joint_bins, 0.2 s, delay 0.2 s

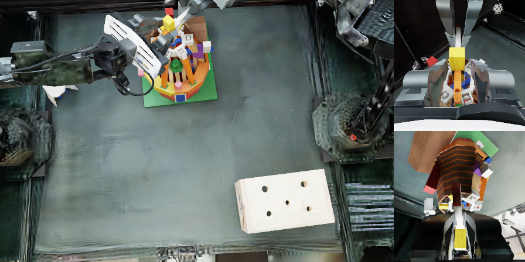R joints -40 19 -28 30 90 103, 218 -24 276, -30 40 -86, -77 -64 -3, 8. L joints 8 -6 18 54 38 113, 178 15 289, 60 -61 -52, -73 -69 -2, 31. Camera -191 -26 901, 23 -2 -97, -5 -100 0

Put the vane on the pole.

128 128 128 128 128 128 0 128 128 128 128 128 128 127
